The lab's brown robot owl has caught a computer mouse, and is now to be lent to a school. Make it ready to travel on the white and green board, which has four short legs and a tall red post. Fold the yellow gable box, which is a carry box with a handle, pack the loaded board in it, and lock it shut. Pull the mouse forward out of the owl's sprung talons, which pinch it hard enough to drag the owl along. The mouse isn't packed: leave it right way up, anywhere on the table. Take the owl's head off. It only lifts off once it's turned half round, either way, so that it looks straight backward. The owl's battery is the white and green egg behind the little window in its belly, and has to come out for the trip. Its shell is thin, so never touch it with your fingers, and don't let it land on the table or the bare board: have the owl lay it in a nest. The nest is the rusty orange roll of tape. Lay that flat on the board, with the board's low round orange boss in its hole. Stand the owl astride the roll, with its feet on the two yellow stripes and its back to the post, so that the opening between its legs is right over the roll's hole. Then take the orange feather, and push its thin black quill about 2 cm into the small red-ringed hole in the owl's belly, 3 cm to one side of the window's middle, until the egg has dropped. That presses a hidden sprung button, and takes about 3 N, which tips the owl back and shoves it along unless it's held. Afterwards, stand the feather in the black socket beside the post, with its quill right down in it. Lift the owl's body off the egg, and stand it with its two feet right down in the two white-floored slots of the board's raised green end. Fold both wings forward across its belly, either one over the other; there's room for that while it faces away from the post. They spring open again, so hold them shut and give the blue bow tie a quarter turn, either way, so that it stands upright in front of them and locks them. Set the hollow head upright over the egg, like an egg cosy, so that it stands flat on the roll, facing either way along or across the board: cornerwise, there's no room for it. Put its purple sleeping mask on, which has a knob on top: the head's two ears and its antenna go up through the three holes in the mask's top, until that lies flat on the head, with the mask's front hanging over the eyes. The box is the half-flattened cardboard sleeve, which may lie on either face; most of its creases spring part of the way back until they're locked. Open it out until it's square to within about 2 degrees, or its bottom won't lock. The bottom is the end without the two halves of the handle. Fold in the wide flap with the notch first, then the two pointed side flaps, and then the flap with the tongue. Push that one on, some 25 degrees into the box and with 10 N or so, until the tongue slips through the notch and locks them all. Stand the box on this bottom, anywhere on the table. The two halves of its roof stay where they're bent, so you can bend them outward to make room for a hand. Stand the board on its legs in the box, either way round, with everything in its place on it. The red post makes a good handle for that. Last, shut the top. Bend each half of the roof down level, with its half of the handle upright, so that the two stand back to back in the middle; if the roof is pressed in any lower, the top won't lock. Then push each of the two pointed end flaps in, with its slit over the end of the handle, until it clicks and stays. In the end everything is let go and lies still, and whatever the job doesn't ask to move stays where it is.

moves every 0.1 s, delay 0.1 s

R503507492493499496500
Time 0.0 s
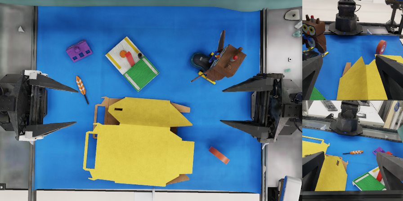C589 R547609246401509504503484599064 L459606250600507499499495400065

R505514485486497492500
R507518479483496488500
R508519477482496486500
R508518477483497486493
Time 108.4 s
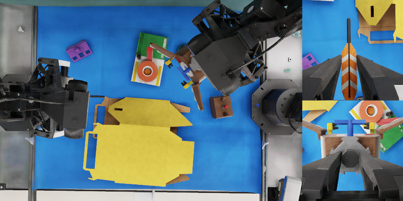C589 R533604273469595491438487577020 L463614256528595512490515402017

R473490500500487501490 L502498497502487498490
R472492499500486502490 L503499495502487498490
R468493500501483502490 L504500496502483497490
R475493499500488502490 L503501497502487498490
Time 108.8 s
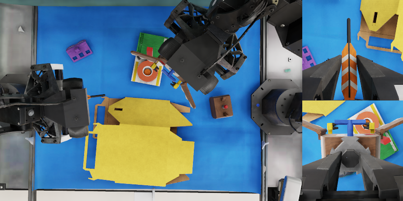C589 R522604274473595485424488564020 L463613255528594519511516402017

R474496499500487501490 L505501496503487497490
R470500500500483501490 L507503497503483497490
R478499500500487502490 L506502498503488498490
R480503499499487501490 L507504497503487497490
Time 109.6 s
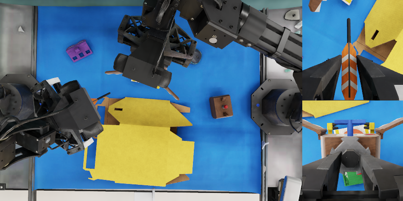C589 R505614276485596475406494535020 L466615252526591532546518413017

R492512499497489498490 L510507499504487497490
R496511505498492500490 L511509498505487496490
R499510509498493501490 L514512499506483495490
R500513510499496502490 L518516498507480494490
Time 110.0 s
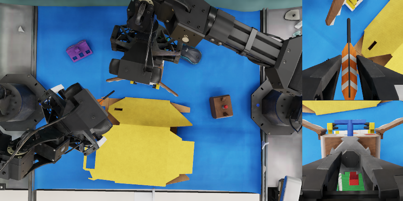C589 R502624276494595470402500522020 L470618252524588540562518424017

R502513508 L519519498508480493490
R504504507 L520522498509481492490
R504494506 L520524499510482492490
R504486505500501503490 L519527500511482492490
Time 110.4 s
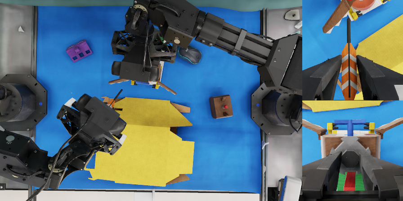C589 R501632277495595468402501519020 L476626250520583553581516444017

R504485505500501503490 L519529499511482491490
R504485505500501503490 L517530500512484490490
R504485505500501503490 L513528500511487491490
R504485504 L509524501510490493490
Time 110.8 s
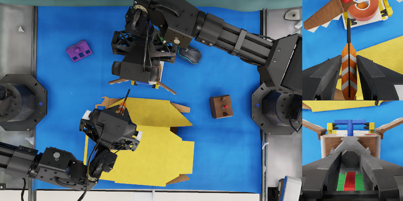C589 R501632277495595468402501518020 L481637248516574565593511465017

R504484505500501503490 L507519502508493495490
R504485504 L504514503507494496490
R504485505500501503490 L503510503506495496490
R503485504500501503490 L502508502506496496490
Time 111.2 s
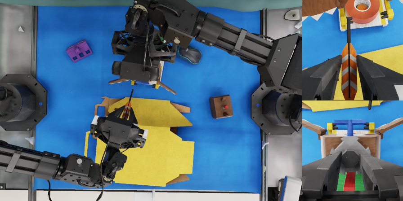C589 R501632277495595468402501518020 L484645248514568572596507475017

R504485504500501503490 L502506501505498497490
R504485505500502503490 L502504502504498497490
R504485505 L501503502504498497490
R504484505500502503490 L501503502504498498490
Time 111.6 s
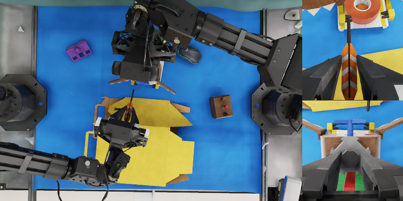C589 R501632277495595468402501518020 L484649248513565575598505479017

R504484505500501503490 L501503501504498498490
R504484505500501503490 L500500501503498498490
R504484504 L500496502503499499490
R504484504 L500494502
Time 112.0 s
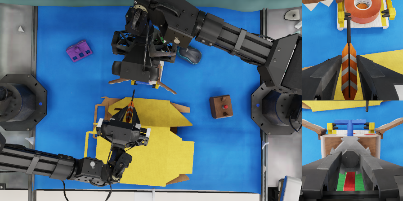C589 R501632278495595468402501518020 L485651247513563577598503481017

R504484504 L499495502
R503484504500502503490 L498495502
R504484504500502503490 L499495502
R503484503501501503490 L499495502
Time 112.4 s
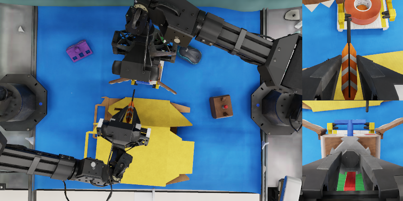C589 R501632278495595468402501519020 L485651248512562577598503481017

R503485502 L499496502
R502485502501501503490 L498496501
R503485503501501503490 L498496501
R503484503501501503490 L498496502
R503485502 L498496502
R503485502 L498496501
R503484502501501503490 L498496502
R503485502 L498496502
R503485502 L498496502
R503484503501501503490 L498496501
R503484502 L499496501
R502484502501500503490 L499497501
R503485502 L499497501
R503484503501501503490 L499497501
R502485503501501503490 L499496501
R502484503501501503490 L498497502
R502484502501501503490 L498497501
